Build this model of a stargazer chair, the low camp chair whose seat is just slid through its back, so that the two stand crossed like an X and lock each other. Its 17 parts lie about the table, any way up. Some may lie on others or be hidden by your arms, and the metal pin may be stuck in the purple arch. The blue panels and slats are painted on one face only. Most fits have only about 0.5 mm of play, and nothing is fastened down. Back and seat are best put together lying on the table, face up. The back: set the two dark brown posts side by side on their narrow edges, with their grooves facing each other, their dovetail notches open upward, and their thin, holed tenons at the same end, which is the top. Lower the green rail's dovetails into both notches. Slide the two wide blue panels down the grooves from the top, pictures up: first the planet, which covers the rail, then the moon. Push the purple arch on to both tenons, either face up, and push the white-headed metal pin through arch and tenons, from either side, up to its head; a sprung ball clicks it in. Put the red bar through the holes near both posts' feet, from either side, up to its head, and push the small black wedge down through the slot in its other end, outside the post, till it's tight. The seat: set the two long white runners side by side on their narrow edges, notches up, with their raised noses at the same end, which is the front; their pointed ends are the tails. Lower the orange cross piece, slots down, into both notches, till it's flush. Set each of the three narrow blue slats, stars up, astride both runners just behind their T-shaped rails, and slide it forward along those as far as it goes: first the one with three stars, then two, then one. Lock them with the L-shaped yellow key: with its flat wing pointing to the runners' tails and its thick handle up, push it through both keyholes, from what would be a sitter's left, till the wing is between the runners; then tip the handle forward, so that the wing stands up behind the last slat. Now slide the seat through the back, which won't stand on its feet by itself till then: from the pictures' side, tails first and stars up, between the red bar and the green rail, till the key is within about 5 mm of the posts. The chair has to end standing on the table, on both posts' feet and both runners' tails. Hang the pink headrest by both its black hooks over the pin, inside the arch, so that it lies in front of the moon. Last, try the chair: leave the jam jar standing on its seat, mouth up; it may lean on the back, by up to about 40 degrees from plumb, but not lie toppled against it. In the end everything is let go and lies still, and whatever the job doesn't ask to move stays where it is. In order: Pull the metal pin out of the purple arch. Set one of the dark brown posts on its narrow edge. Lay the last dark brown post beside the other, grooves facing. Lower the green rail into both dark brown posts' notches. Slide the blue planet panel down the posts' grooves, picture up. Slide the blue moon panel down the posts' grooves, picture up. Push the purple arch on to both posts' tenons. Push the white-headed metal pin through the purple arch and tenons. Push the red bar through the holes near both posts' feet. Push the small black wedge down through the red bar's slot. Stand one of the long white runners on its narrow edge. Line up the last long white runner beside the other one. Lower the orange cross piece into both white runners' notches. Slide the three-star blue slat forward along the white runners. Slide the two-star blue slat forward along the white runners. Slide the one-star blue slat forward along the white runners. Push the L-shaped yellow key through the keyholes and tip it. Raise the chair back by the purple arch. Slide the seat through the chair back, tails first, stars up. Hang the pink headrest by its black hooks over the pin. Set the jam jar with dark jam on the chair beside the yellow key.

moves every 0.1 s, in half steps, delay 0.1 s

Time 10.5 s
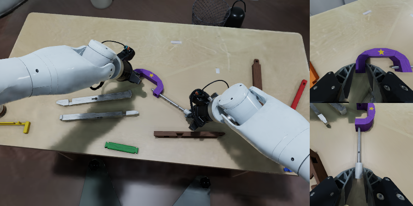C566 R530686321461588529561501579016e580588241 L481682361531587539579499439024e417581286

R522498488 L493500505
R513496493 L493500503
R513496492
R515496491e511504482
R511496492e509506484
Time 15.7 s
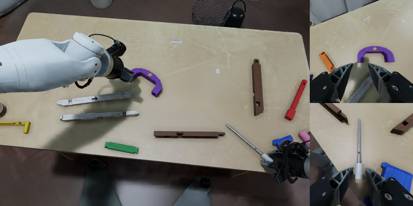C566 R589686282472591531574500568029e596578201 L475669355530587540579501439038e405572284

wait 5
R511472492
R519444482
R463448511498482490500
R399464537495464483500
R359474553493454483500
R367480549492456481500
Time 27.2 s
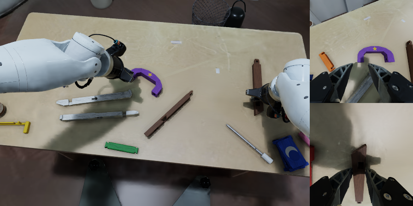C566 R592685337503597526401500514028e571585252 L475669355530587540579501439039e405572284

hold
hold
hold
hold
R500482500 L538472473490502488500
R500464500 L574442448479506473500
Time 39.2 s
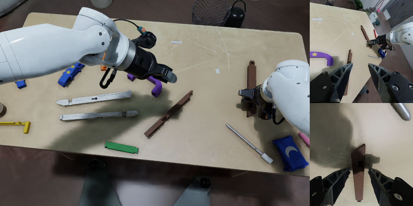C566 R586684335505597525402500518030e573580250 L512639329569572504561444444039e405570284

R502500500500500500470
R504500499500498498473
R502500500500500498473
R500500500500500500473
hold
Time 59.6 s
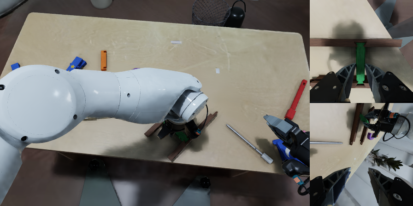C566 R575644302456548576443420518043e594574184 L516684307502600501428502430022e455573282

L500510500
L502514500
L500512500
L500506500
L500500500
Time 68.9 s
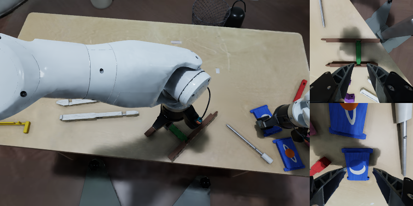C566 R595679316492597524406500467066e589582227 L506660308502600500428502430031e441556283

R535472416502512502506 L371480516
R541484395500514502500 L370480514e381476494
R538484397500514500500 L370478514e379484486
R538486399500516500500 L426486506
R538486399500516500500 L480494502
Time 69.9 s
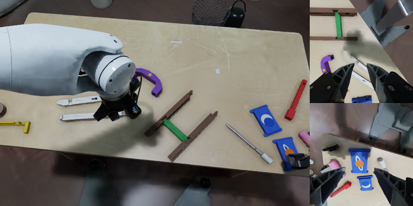C566 R608673284496597526401500483071e596575198 L476655311502600501428502430031e414549282

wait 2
R501518506
R500534512
R500538508
R503526504
R502522502
R503520504
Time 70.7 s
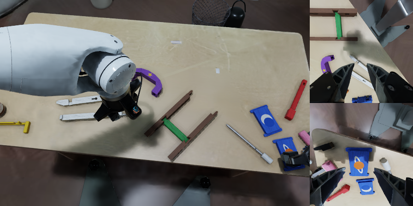C566 R608679287496596526401500483071e596577203 L476655311502600501428502430031e414549282

R502520502
R502514500
R502514500
R502514502
R502516502
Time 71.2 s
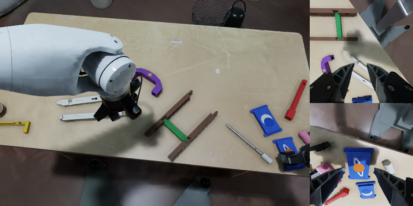C566 R608683288496597526401500483071e595578205 L476655311502600501428502430031e414549282

R502516500
R502510500500500500460
R502504498500500500460
R502502498500502500460
R502502498500502500460
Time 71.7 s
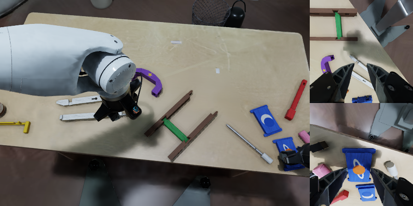C566 R608685288496596526401500483053e595578206 L476655311502600501428502430031e414549282

R502502498500500500460
R502502498498500500460
hold
hold
hold
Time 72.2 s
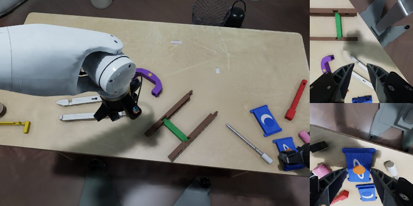C566 R608685288495597526401500484053e595578206 L476655311502600501428502430031e415549283

hold
R500482498 L519512494510524500513
R500462498 L539524489520550500513
R499446506 L545530479521558502507
R500444508 L543530482523558502500
R500466508 L546528483522558500500
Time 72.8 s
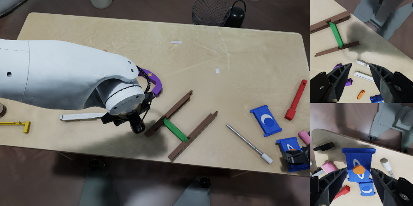C566 R608677287496597524401500484053e596576203 L486661310505598517407511465043e421549283

R500486508 L543530482521558502500
R499496504 L544530484523556502500e535510504
R499496504 L543530482523556502500e533512504
R499496504 L545532477521556502500
R499496504 L543532480521558502500
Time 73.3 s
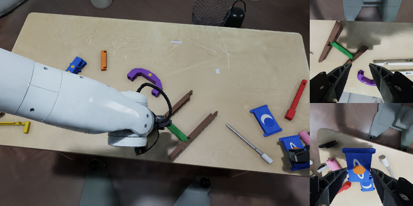C566 R608675287496597525401500484053e596576202 L499667307518593533403512520043e432550283

R498498502 L541532480521558502500
L539534480521556502500
L541544482523556502500
L542552484523556502500
L521536490513532504500
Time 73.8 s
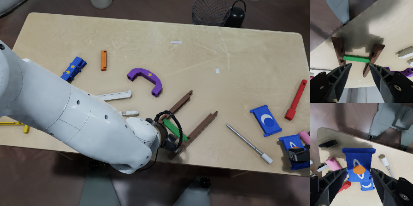C566 R608675288496597525401500484053e596576202 L512676302538585537428502569043e443552283

L500514498503508504500
L499500504e491506504
L498500502e489506504
hold
hold
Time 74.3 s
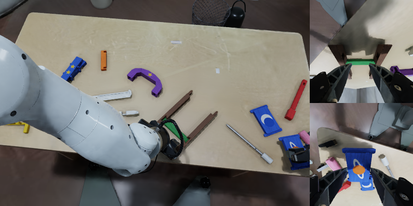C566 R608675288496597525401500484053e596576203 L512677302538585537430500572043e446555283

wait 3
R498498511502496500490e499502506
R492494542502488498490e498504531
R478490579503478493490e493510562
R456484614504470491490e484516588
R433486633503466493490e473524607
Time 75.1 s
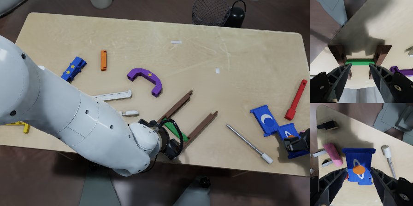C566 R603673303496596527405505469053e593578214 L512678302538585537430500572043e446555283

R407490642503464495490e459530618
R385496636502464500490e445536616
R366502619500464502490e433540610
R358510598499470504490e425540598
R357516574495474507490e422540584
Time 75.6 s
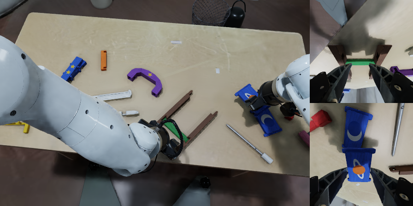C566 R572672335489596525421506439053e580586241 L512677302538585537430500572043e446555283

R373518550493480507490e427534567
R400518529493486507490e441526546
R443514513497492505490e464516525
R480506504e487508508
hold
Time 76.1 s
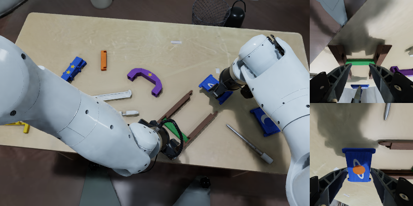C566 R551674343482596520428501430053e567592253 L512677302538585537430500572043e446555283

hold
R502504498
R502504498
hold
hold
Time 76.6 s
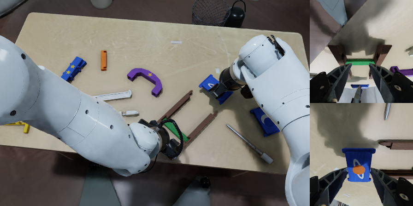C566 R551675342482596520428501430053e567592253 L512677302538585537430500572043e446555283

hold
R498510498
R497516496
R498518498
R498514500
R498514498
R498514498
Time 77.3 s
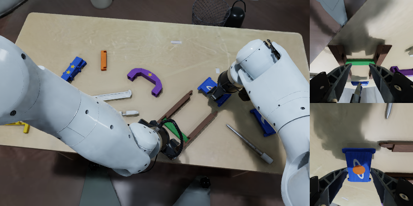C566 R551679342482596519428501430053e566594253 L512677302538585537430500572043e446555283

R498512498
R498506500
hold
hold
hold
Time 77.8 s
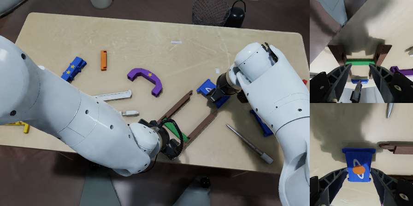C566 R550680341482596519428500430053e566595253 L512677302538585537430500572043e446555283

R496500499498500500490 L502506502
R491500496 L505510503
R490500492 L505514503
R495500495 L502510500
R495500495 L502510500
R493500493 L504514501
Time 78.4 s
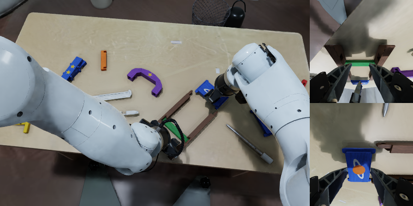C566 R548680340482597518428500430053e566595252 L513680303538585537430500571043e447557283

R492500489 L506516501
R495500493 L504510499
R495500495 L504510499
R493500493 L504512501
R490500492 L504516501
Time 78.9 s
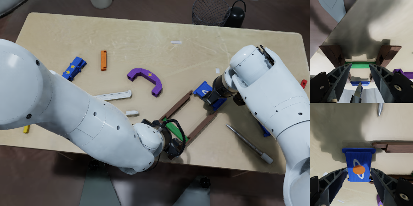C566 R546680339482597519428500430053e568595251 L514682304538585537430500571043e448560283

R493500493 L502510500
R495500493500498500490 L502506500
R492500491 L505504503
R492500491 L507504503500502498500
R492500491 L504502501
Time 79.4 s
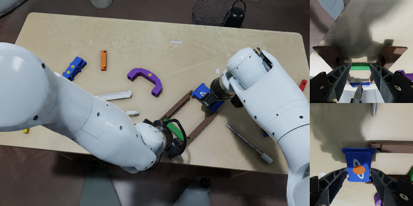C566 R544681337481597518429500429053e569596249 L515684304538585537430500572043e449561283

R495500493e504490501
R493500493e504488501
R499500492
R494500491
R492500489
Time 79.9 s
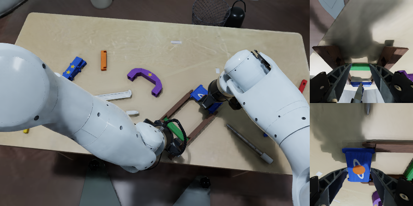C566 R543680335482597518429500430053e571595248 L516684304539585536431501572043e449561283

R492500489
R492500491
R490500490
R490500492
R492500491
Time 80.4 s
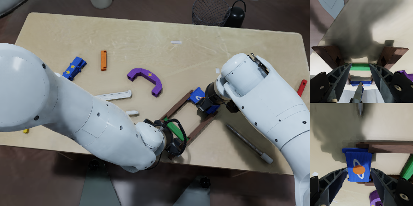C566 R540681333482597518429500430053e572595247 L515684304539585536431501572043e449561283

R492500489
R492500491e504488501
R497500494e503488504
R504500497
hold
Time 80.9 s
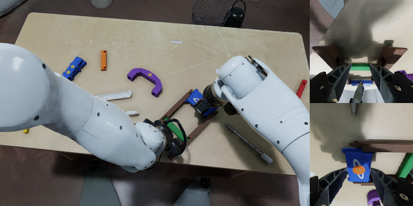C566 R538681331481596518429499430053e573594247 L515684304539585537431501572043e449561283

hold
hold
R502500500498500498514
R502500500498500498507
hold
hold
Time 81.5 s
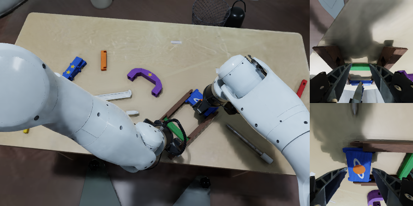C566 R539680331482597518429500430060e573594247 L515684304539585537431501572043e448561283

hold
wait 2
R488500488 L490480490
R475500476 L480460481
R468500471 L478448480
R466498472 L478446480
